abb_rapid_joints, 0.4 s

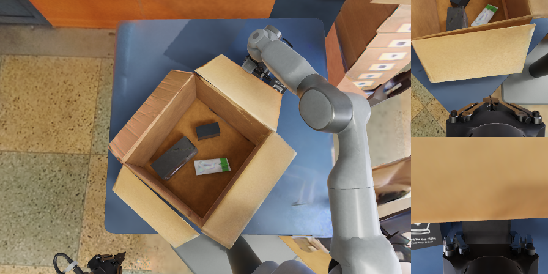R joints 35 50 -133 42 36 17 -49, 570 -588 68, 4 -20 -98, 98 17 0, 71. L joints -96 -50 130 -116 -67 23 49, 376 190 345, 5 -26 -96, -100 -1 -5, 0. Camera 357 -101 1138, 13 -12 -98, -68 -74 0
T_ROB_R: MoveAbsJ [35.1,50.4,-133.3,42.4,36.2,16.6,-48.9], vmax, fine, tool0;
T_ROB_R: g_MoveTo 70.7;
T_ROB_L: MoveAbsJ [-96.2,-50.1,129.9,-115.7,-67.1,22.6,49.1], vmax, fine, tool0;
T_ROB_L: g_MoveTo 0.0;

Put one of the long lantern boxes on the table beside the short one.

T_ROB_R: MoveAbsJ [34.8,50.7,-133.1,41.9,36.4,16.7,-48.9], vmax, fine, tool0;
T_ROB_R: g_MoveTo 30.6;
